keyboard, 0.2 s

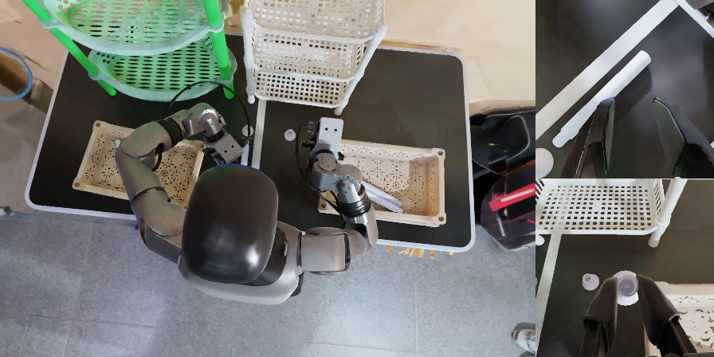R 143 778 309, 5 59 81, 100 4 -9, 17. L -84 857 251, 33 82 -47, -78 -4 -62, 33. Camera 920, 2 97 24, 100 -2 0

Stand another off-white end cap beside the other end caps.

R> a46 f18 w23 k1 q1 x17 L> a12 r2 w1 k4 q14 l4 z2
